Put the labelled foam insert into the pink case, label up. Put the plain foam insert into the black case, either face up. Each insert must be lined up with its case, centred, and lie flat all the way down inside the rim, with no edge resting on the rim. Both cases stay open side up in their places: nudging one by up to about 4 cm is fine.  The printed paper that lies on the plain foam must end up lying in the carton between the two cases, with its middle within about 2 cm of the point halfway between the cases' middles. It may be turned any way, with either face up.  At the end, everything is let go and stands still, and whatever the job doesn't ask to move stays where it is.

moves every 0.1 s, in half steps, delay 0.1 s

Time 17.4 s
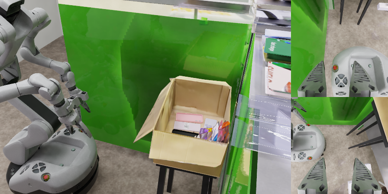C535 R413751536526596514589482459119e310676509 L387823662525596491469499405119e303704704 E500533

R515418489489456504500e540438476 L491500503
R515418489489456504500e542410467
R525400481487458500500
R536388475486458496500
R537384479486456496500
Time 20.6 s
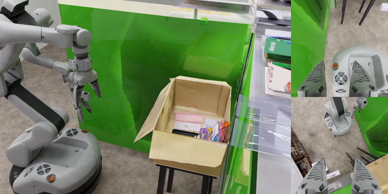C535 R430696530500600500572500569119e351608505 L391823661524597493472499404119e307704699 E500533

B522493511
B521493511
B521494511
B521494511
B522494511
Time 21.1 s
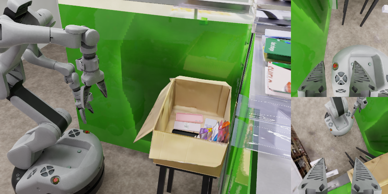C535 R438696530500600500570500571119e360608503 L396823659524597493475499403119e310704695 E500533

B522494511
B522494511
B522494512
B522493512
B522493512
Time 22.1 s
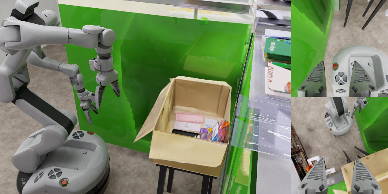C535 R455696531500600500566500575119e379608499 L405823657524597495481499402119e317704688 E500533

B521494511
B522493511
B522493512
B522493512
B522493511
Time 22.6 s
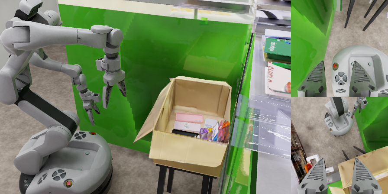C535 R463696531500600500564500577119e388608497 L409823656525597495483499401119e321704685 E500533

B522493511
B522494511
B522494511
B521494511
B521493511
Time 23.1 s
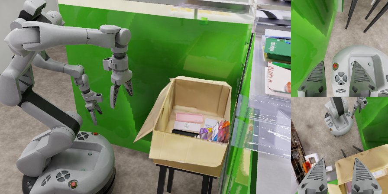C535 R471696532500600500562500579119e397608496 L414823655525597496486499401119e325704681 E500533

B521493512
B521493512
B522493512
B522493511
B522494511
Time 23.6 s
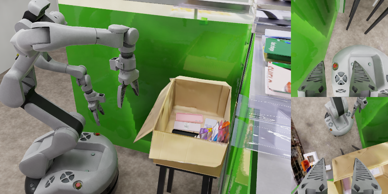C535 R479696533500600500559500580119e406608495 L419823655525597497489499401119e329704678 E500533

B522494511
B521494511
B521494511
B521493511
B521493511
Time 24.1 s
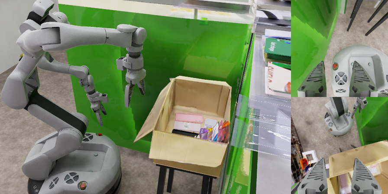C535 R487696534500600500557500582119e415608494 L424823654525597497492499400119e333704675 E500533

B522493511
B522493511
B522494511
B522494511
B522494512
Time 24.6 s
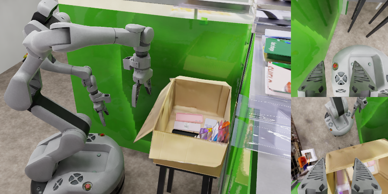C535 R495696535500600500555500584119e424608493 L428823654525597498495499400119e337704672 E500533

B521494512
B521494511
B521494511
B522494511
B522495511
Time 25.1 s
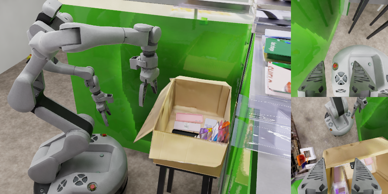C535 R503696537500600500552500585119e433608493 L433823653525597499497499400119e341704669 E500533

B522495512
B522495511
B522495511
B522496511
B522496512
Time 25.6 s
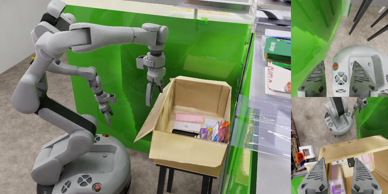C535 R511696538500600500550500587119e443608492 L437823653525597500500499400119e346704665 E500533

B522496512
B522496511
B522496511
B522496511
B522496511
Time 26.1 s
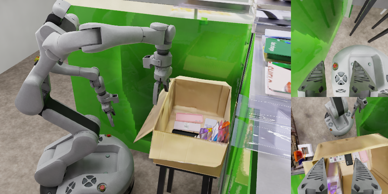C535 R519696540500600500548500588119e452608492 L442823652525597500503499400119e350704663 E500533

B523496512
B523496511
B523496511
B523496511
B522496511
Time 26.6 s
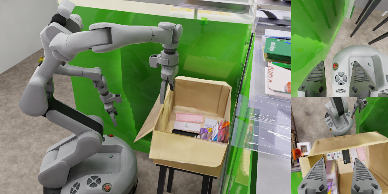C535 R527696543500600500545500589119e461608493 L447823653525597501506499400119e355704660 E500533

B522496511
B522496512
B522496512
B522496512
B522496511
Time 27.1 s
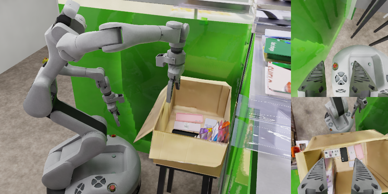C535 R535696545500600500543500591119e470608494 L452823653525597502509499400119e359704658 E500533

B522496511
B522496511
B522496511
B523496511
B523496511
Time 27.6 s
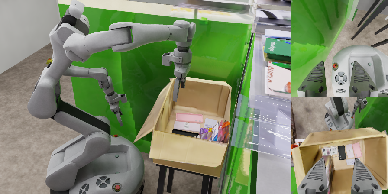C535 R542696548500600500540500592119e480608495 L456823653525597502512499401119e364704656 E500533

B523496511
B522496512
B522496511
B522496512
B522496511
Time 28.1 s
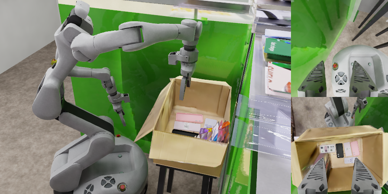C535 R550696551500600500537500593119e489608496 L461823654525597503514499401119e368704654 E500533

B522495511
B523495511
B523495511
B523496512
B523496512
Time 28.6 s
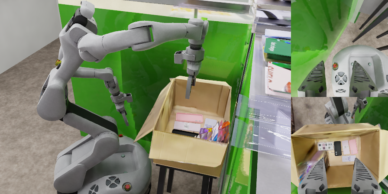C535 R558696554500600500535500594119e498608497 L466823654525597504517499401119e373704652 E500533

B522496512
B522496511
B522496511
B522496511
B522495511
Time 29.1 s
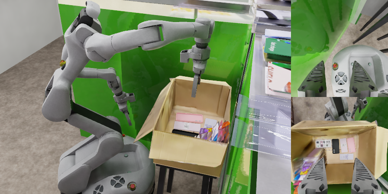C535 R565696558500600500532500595119e507608499 L470823655525597504520499402119e378704650 E500533

B522495511
B522495511
B523495511
B523496511
B523496511
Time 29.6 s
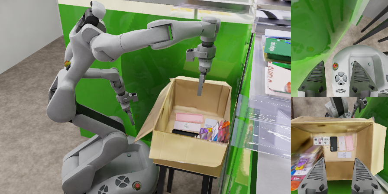C535 R572696561500600500529500596119e516608501 L475823656525597505523499403119e382704648 E500533

B518497508
B513498505
B508499502
hold
hold
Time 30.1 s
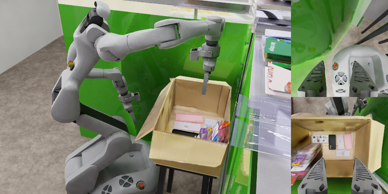C535 R577696563500600500528500596119e522608502 L479823657524597506524499403119e386704647 E500533

hold
hold
R493516502500500500460
R488532507500498498460
R482556508500498498460
R475570510500498500461e495486503
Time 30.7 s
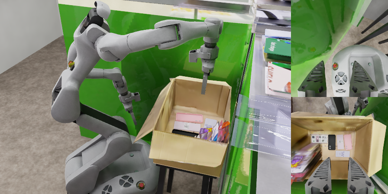C535 R576700564501600500526499596070e522608502 L479823657524597506524499403119e386704647 E500533

R466588512500496502469e500486508
R470586520499494498493
R465598516499494498500
R459608515500494500500
R459610515500494502500
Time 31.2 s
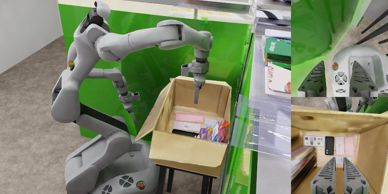C535 R568722568501600500522499598033e523610503 L479823657524597506524499403119e386704647 E500533

R461610515500494502500
R469610509
R478608505
R488594499
R495580497
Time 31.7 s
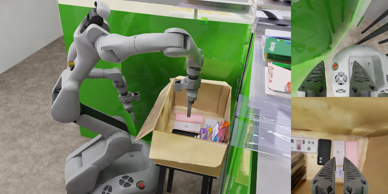C535 R561748571501600501518499598033e528619506 L479823657524597506524499403119e386704647 E500533

R499558496
R499544496
R500524498
R502510499
R504504499e499510496
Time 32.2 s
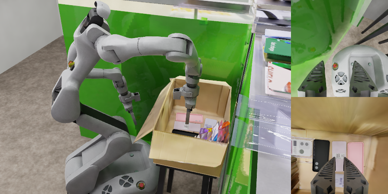C535 R560759571500600500518500598033e530624508 L479823657524597506524499403119e386704647 E500533

R504502499e499510496
hold
hold
R504500501
R504500501
hold
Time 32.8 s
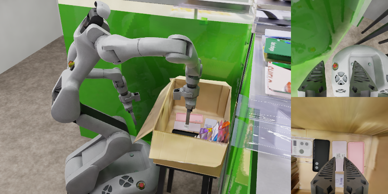C535 R561759571500600500519500598033e530626508 L479823657524597506524499403119e386704647 E500533

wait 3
R504514499
R507528498498498500500
R504532499
R500528502
R500524502
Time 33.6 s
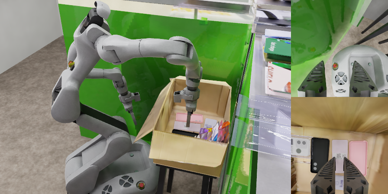C535 R562764570500600499518501598033e531628509 L479823657524597506524499403119e386704647 E500533

R501520502
R501512502
R502504500
hold
R500504498
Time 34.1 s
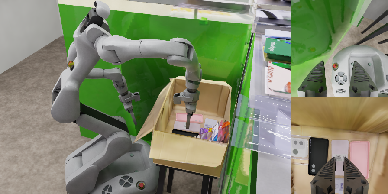C535 R562766570500600499518501598033e531630510 L479823657525597506524499403119e386704647 E500533

R501504496
R501504494
R501498494500500500511
R501494496500500500511
R499488496500500500538
R497482495500500500533
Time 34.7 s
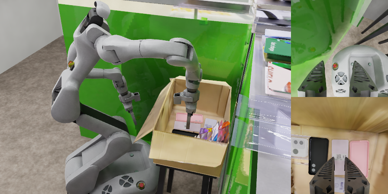C535 R562766570501600500518500598049e531629510 L479823657525597506524499403119e386704647 E500533

R499486494500500500518
R499492496
R497498495
R497500495
R497500495
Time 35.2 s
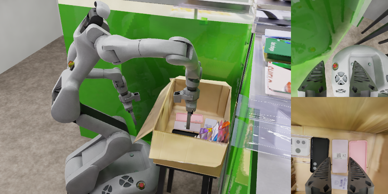C535 R562763570502600500518500598073e530628508 L479823657525597506524499403119e386704647 E500533

R497500495
hold
R497502497
R497502497
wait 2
R497508503500500502461
R500516508500502502461
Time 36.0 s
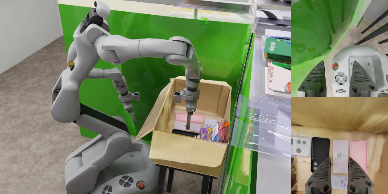C535 R562763570501600500518500598064e530628509 L479823657525597506524499403119e386704647 E500533

R498522508502500500479
R500520508502500500505
R501512504
R501506504
R502504500
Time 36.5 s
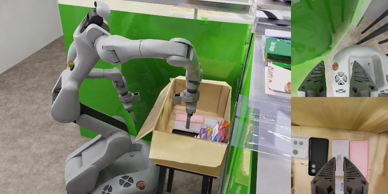C535 R562766570500600500519500598033e531630510 L479823657525597506524499403119e386704647 E500533

R500504498
R501504496
R499504496
R501498496500500500512
R501494496500500500512
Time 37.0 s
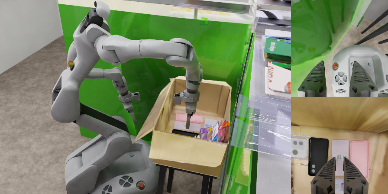C535 R562766570500600500519500598035e531630509 L479823657525597506524499403119e386704647 E500533

R499488496498500500538
R498482500500500500532
R500486500500500500517
R502492499
hold
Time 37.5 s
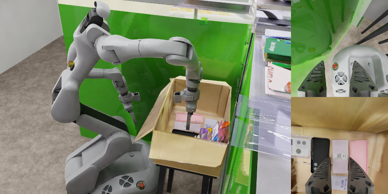C535 R562763569501600500519500598073e530628508 L479823657525597506524499403119e386704647 E500533

hold
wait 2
R506504499
R515508498
R510516500
R503522505
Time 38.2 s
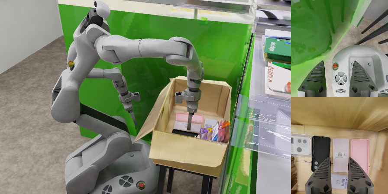C535 R563764568500600499519501598073e530628509 L479823657525597506524499403119e386704647 E500533

R499520506
R501516504
R505508505
R505506505
R503506505
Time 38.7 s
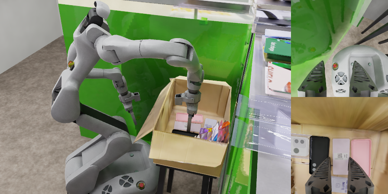C535 R563767568500600499519501598073e531630510 L479823657525597506524499403119e386704647 E500533

R503504505
R503504505
R503504503
R503506503
R503504505
R503504505
R503506503
R503504503
R503504505
R503504505
R503502503
R503498503
R504498507
R505498512
R505502512
R504506507
R503508505
R503508505
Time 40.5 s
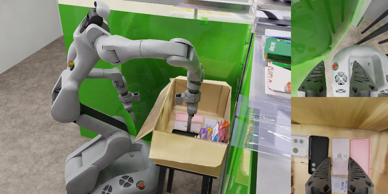C535 R563767569500600499519501598073e531630510 L479823657525597506524499403119e386704647 E500533

R504506507
R507502506
R507502506
R506502508
R504500507
R504500507
R505500505
R507500506
R507500506
R507500506
R507500506
R507500506
R505500505
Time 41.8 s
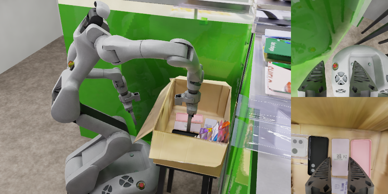C535 R563768569500600500519501598073e531631510 L479823657525597506524499403119e386704647 E500533

R503502503
hold
hold
R501502502500500500490
R501502502500500500490
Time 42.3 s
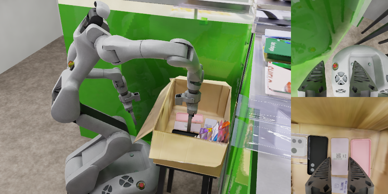C535 R564767570500600500519500598071e531631511 L479823657525597506524499403119e386704647 E500533

R500502500500500500495
hold
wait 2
R500482502
R501464504
R505454512500498500500
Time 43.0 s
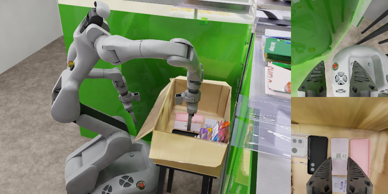C535 R564766570500600500519500598065e531630510 L479823657525597506524499403119e386704647 E500533

R505454520
R501472513
R497490505
R494498501
R496500501
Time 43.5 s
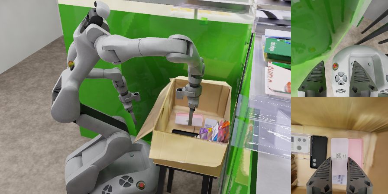C535 R565759573501600500518500598065e531627511 L479823657525597506524499403119e386704647 E500533

hold
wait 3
R499498512501498504500
R500498527502498509500
R498502541503496513500
R498504549502494517500
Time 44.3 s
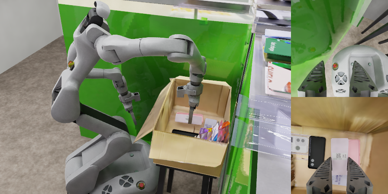C535 R565758577497600501517499599065e532628514 L479823657525597506524499403119e386704647 E500533

R499504555502494519500
R498506557501494521500
R497506547502496517500
R495508538501496513500
R502514517500498508500
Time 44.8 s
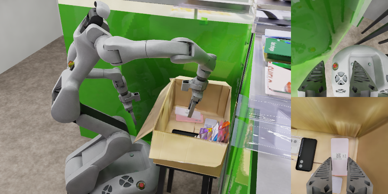C535 R566757590482598503514499599065e537637527 L479823657525597506524499403119e386704647 E500533

R509522504
R511524497498500500500
R511522499499500498500
R511520499500500492500
R511518499499500487500
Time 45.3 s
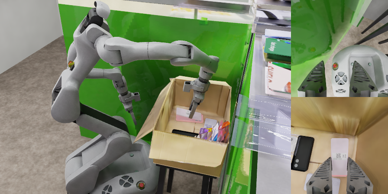C535 R568761592482598503513499599065e537642532 L479823657525597506524499403119e386704647 E500533

R510514494497500487500
R512510495498500485500
R510510494498500485500
R510508494497502487500
R510508494497502487500
